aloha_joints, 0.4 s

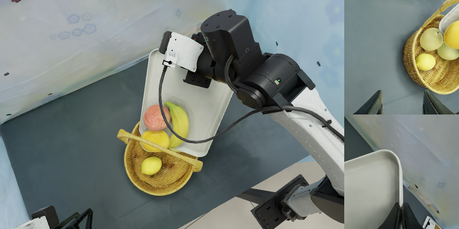R joints 10 104 115 -52 -3 -37, 487 -138 340, 74 18 -65, 55 -71 43, 4. L joints 26 83 74 -65 42 27, 312 260 223, 48 -50 -72, -25 -86 44, 40. Camera 275 23 841, 20 -13 -97, -55 -84 0
[0.458, 1.446, 1.285, -1.133, 0.725, 0.479, 0.41, 0.171, 1.812, 2.016, -0.912, -0.048, -0.647, 0.04]

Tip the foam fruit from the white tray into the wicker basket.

[0.458, 1.446, 1.285, -1.133, 0.725, 0.479, 0.41, 0.321, 1.688, 1.982, -0.868, 0.280, -0.674, 0.00]
